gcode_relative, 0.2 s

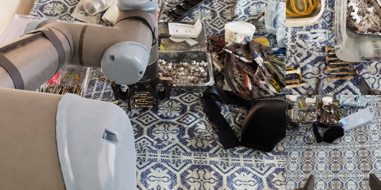R 375 -305 470, 47 1 -88, 1 -100 -1, 88. L 714 16 17, -7 -3 -100, 1 -100 3, 62. Camera 158 -8 769, 62 3 -79, 3 -100 -1

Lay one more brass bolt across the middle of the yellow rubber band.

T2 G91 G1 X-0.6 Y0.1 Z-1.2 A0.0 B0.0 C0.0 S62.0
